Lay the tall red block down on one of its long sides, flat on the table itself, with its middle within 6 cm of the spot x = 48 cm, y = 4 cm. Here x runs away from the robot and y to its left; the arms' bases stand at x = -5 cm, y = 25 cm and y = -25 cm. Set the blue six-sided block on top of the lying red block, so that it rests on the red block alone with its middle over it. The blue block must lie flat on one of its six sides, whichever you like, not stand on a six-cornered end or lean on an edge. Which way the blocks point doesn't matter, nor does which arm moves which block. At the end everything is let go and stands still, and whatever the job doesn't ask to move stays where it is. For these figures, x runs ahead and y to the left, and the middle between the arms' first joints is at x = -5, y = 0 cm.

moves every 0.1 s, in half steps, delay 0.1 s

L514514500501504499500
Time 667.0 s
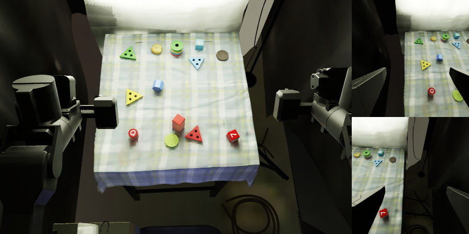C566 R575640330500563578600498502086 L450639326498563578600501502086

L527528501503510500500
L554560498506520500500
L575580496508526500500
L589592493507530498500
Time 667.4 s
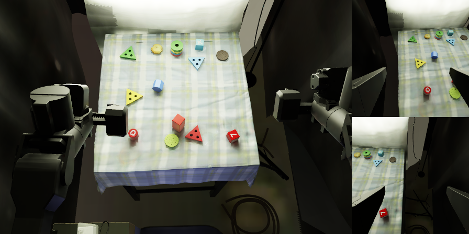C566 R575640330500563578600498502086 L458648326505561579600501493086

L589594493507530498500
L589594493508530497500
L588596494508530497500
L588594497508528497500
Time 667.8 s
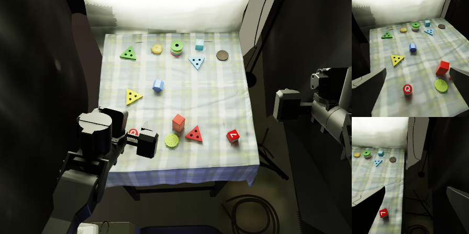C566 R575640330500563578600498502086 L476667324523557579596500472086

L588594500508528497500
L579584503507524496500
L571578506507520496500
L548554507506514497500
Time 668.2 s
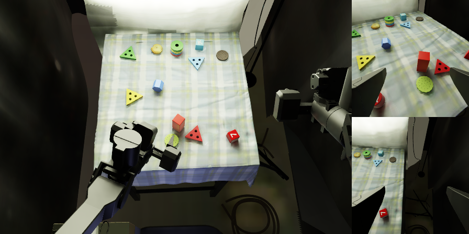C566 R575640330500563578600498502086 L493685324538552576589500455086

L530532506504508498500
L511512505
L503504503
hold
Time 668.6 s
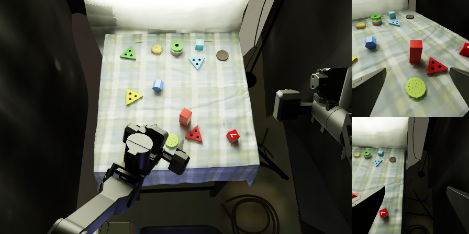C566 R575641330500563578600498502086 L499691325544550575587499450086

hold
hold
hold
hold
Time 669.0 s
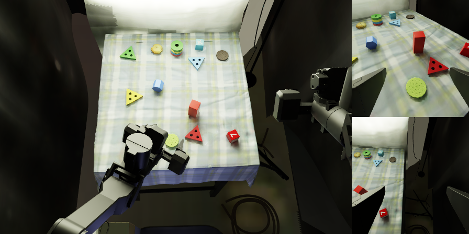C566 R575641330500563578600498502086 L498691325543550575587500450086

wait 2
L509502508
L519502518
L531504532
L540508543500496500500
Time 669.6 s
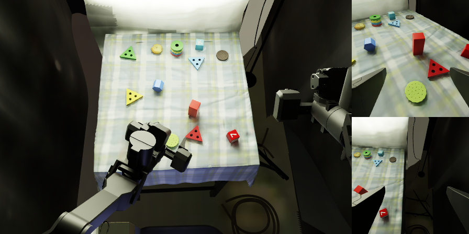C566 R575641330500563578600498502086 L501692328543550575587500450086

L541510547500494500495
L538512547500492500495
L536516547500492497494
L536518550501492499500
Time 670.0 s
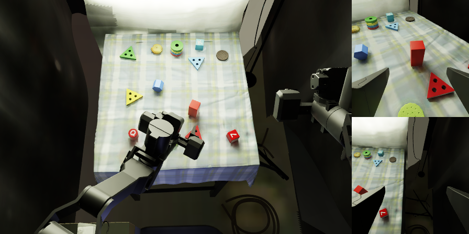C566 R575641330500563578600498502086 L509694337540550576588500453079

L534522551500492500493
L530524553500490500500
L524524547501492499492
L518522539501494499500
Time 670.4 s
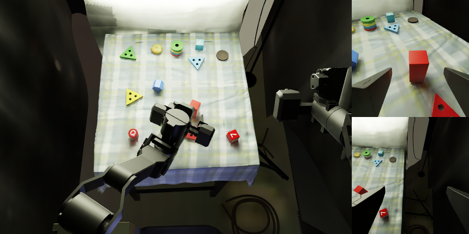C566 R575641330500563578600498502086 L515699347536550579591500458070

L512514528500496500490
L508510518
L503506508
hold
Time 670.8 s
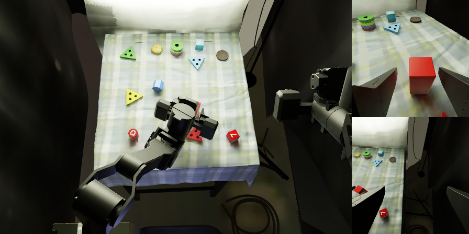C566 R575641330500563578600498502086 L518702352534550580592500461057

hold
hold
L500500500500500500460
L501502499500500500460
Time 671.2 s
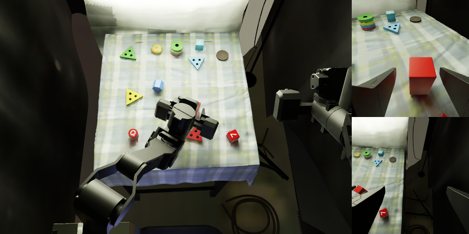C566 R575641330500563578600498502086 L518702352534550580592500461052

L500500500500500500460
L500500500500500500474
L499500499500500500476
L500498500500500500476
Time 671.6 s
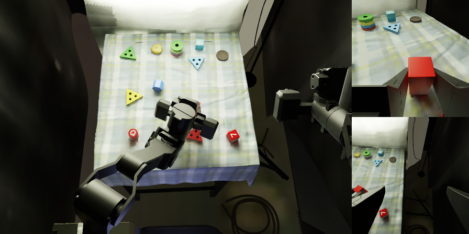C566 R575641330500563578600498502086 L518702352534550580592500461025

L500500500500500500476
L500492500501502501490
L499490501502502504490
L497480503504510523490
L496474504506516541490
L497474506507524554490
